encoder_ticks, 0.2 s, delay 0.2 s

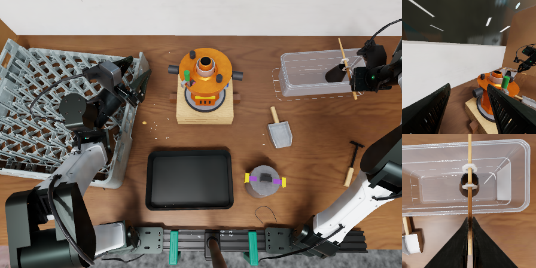R joints -24 125 112 -55 -11 -26, 473 -445 127, 40 2 -92, 4 -100 0, 6. L joints 9 89 39 59 47 -8, 423 197 276, 79 -61 10, -61 -79 0, 60. Camera 64 35 789, 33 1 -94, 1 -100 0
1770,3471,3318,1417,1921,1757,6,2150,3062,2494,2724,2583,1961,60

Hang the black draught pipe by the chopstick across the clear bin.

1770,3468,3290,1445,1924,1753,0,2150,3062,2494,2724,2583,1961,61
